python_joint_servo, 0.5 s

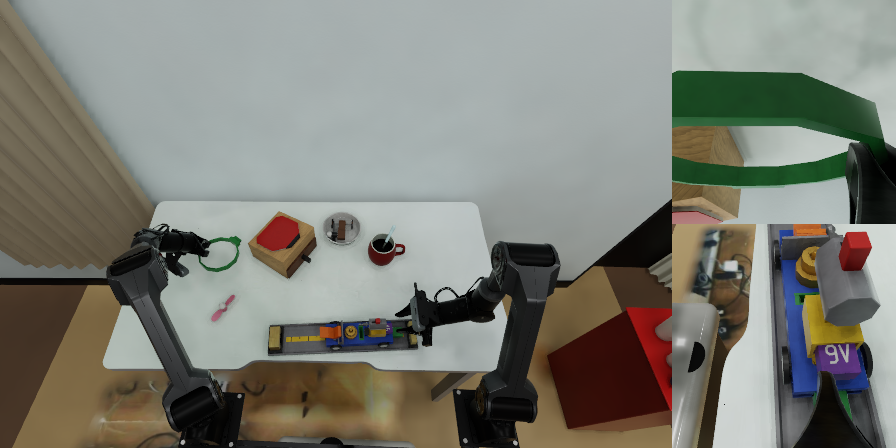R joints -5 126 -31 -87 -50 -10, 228 -149 93, 3 76 -65, 100 -1 3, 38. L joints 31 142 -95 -52 42 -77, 489 446 86, 45 -32 -83, 57 82 -1, 6. Camera -110 18 1065, 57 1 -82, 0 -100 -1
right.servo_j([-0.092, 2.207, -0.546, -1.527, -0.869, -0.167])
right.gripper.move(0.038)
left.servo_j([0.541, 2.472, -1.662, -0.910, 0.726, -1.348])
left.gripper.move(0.006)

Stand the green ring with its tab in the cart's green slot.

left.servo_j([0.338, 1.922, -1.057, -0.535, 0.429, -1.124])
left.gripper.move(0.000)
